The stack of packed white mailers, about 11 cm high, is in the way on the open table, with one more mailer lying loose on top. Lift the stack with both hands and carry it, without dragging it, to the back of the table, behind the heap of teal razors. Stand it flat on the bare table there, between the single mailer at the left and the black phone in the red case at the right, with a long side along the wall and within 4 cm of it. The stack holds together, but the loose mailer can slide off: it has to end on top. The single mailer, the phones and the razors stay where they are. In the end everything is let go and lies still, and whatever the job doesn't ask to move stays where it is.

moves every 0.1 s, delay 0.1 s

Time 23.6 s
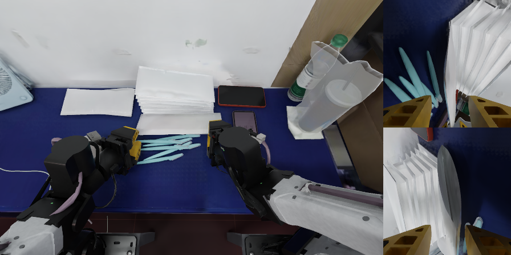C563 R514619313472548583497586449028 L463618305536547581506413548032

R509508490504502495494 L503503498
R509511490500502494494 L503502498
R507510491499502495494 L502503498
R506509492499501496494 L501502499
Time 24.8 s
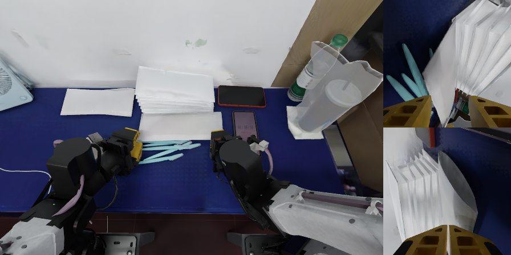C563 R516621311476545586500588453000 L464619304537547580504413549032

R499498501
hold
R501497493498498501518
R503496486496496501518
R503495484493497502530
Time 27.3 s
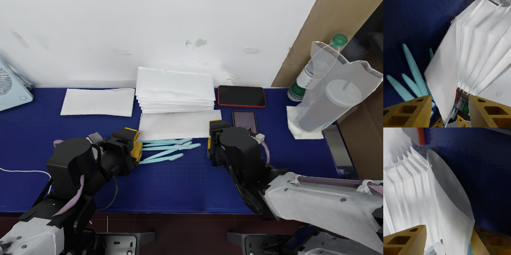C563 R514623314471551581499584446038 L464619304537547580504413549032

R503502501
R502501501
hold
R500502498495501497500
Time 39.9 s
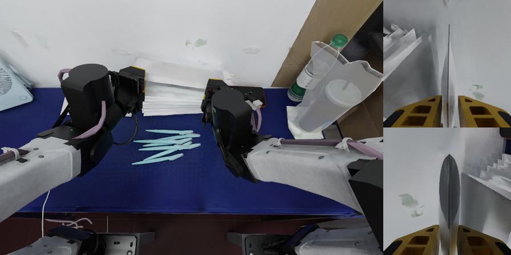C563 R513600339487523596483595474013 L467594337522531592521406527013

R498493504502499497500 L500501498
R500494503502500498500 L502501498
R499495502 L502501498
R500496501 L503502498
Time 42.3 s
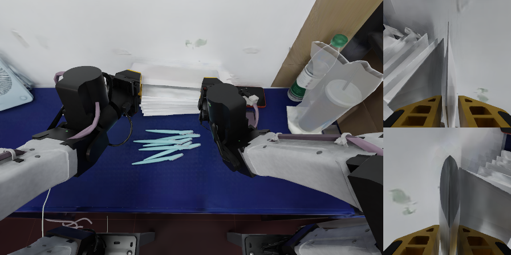C563 R510601340485528595489595470013 L465596337523535591518407531013

R499495504492501504508 L499494506494498501508
R500491504490500506507 L498487510494494501508
R500487502490499508500 L496475516496490501500
R502483503489499509509 L494476517494485502509
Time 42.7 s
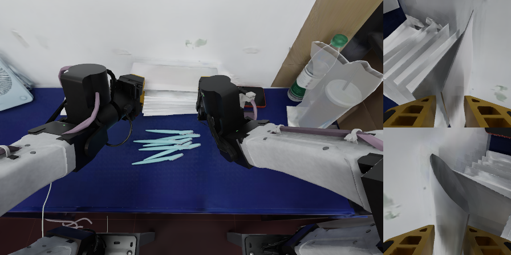C563 R509604341485541590494591458024 L467600334525548584522413544025

R501482503488498510507 L490477518492481503506
R500485503488498510509 L488481519492479504509
R499487503488498510507 L486486521493478505507
R498491502489499509500 L485491519494479505500
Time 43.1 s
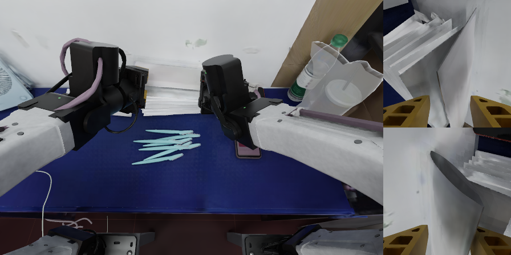C563 R510603342482556581495582443036 L468598334518562576523422558036

R497494501490500509500 L484493517495480505500
R498499500492501508500 L484493516498482504500
R500504499493502506500 L486492516501485503500
R502507499495503505500 L487492515502487502500
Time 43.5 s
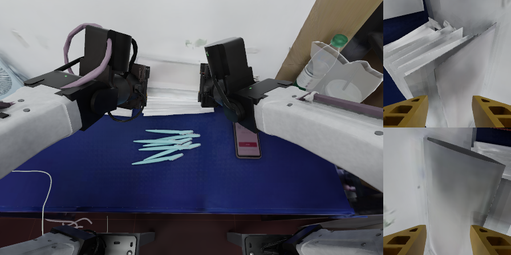C563 R508600342477562575495577436038 L467599334509570571520429568038

R502507499496503504500 L488491514503489502500
R503506499497504504500 L488490514504490502500
R504505499497504504500 L489490513504490502500
R504505499497504504500 L489490513504490502500
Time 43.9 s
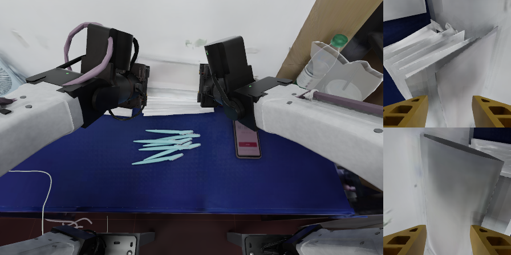C563 R508601342476563574494575434038 L467599335507571570519430569038

R504505499497503503500 L489492511503491502500
R503505499498502502500 L491495507502493502500
R501504499 L493498504502496502500
R501503498 L495499502
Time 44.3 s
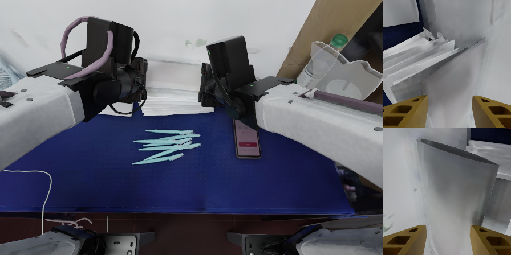C563 R509601342476563574490574433038 L465597338502569572515428568038

R501503498 L497500501
R501503498
R501503498
R501503498
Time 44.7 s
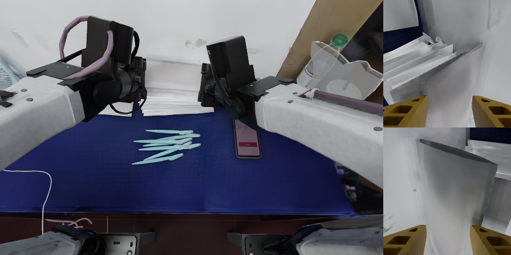C563 R509601342476563574490574433038 L465596338500569573515428568038

R501503499 L501502499
R501503499 L501502498
R501502499 L501502498
L500502498
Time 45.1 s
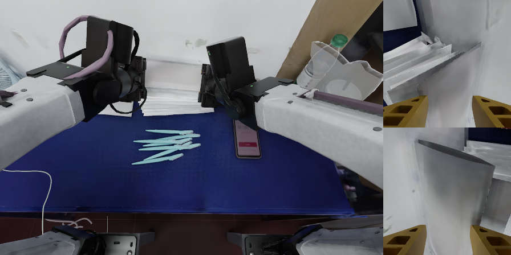C563 R509602342476564573490573433038 L465596338500568573514428567038

L500502498
L500502498
L501502498
R500494495 L501497494
R500488491 L500491489
R502477482 L496480481
R503463475 L495468475
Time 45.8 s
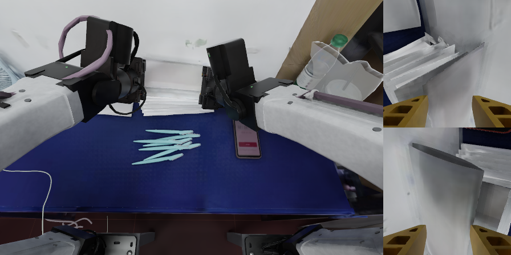C563 R510603340477566571491572431038 L464596336500570572515429569038

R508451471504501502522 L491458471503500499522
R511448467505501502522 L487454470503500499522
R516454467504501501540 L482454472504500498540
R520459468504501501535 L479454476505500498535
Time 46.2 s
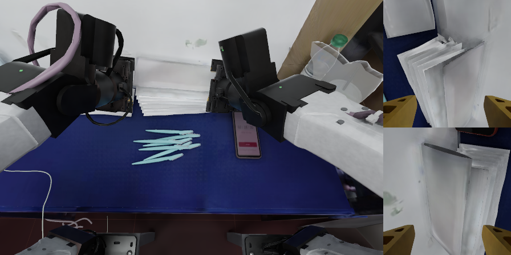C563 R514591331477566571491571431068 L460587325499572569516432571067

R516472478503501501518 L482464485505500498518
R511481486503501501500 L490473492504501498500
R508490492 L495482496503502498500
R508493492 L495485496
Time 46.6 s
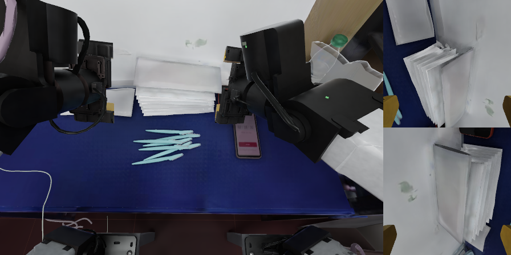C563 R518583324476564573490573432093 L455580319498570571515430570093

R508491492 L494483496503501499500
R507490492 L495484496
R504491493 L497485498
R502493495 L498485499503500498500
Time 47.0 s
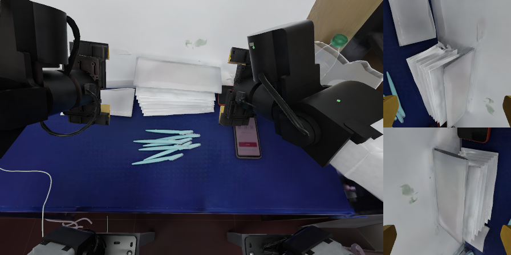C563 R520583323477564573489573432093 L453579318499570571516430570093

R502494496 L499486500503500498500
R502495496 L499486500503500498500
R502494496 L499486500503500498500
R501494496 L499486500503500499500
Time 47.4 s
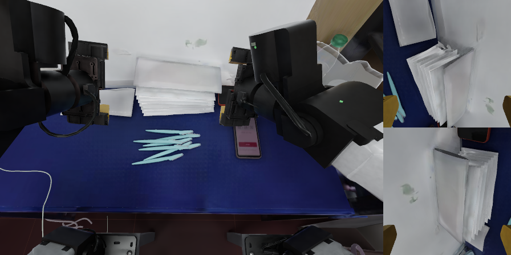C563 R520582322477564573489573432093 L453578318499570571516430569093

R501494497 L500488501
R500497498 L500493501
hold
hold
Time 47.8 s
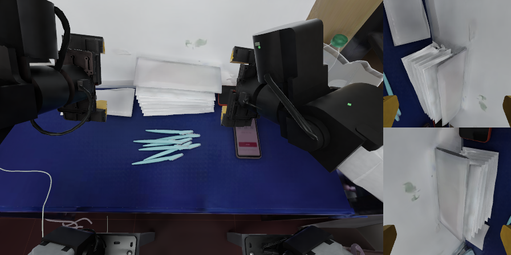C563 R521581322476563574489574433093 L453575318500568573515428567093

hold
hold
hold
hold
